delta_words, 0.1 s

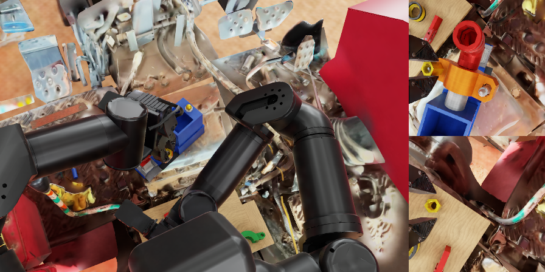R -125 1058 197, -22 97 14, 55 1 83, 36. L -98 940 411, 8 100 4, 44 -7 90, 22. Camera 1167, 0 90 44, 100 0 0

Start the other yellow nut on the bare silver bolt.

R left 1 down 7 away 1 tipaway 0 close 1 L right 0 tipaway 0 close 22
